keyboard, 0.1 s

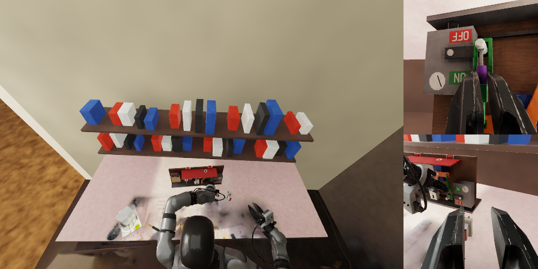R 292 837 292, -49 4 87, 87 1 49, 23. L 89 928 465, 13 64 76, -99 1 16, 9. Camera 1021, 2 72 70, 100 -3 0

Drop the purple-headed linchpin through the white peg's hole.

L> f1 x9
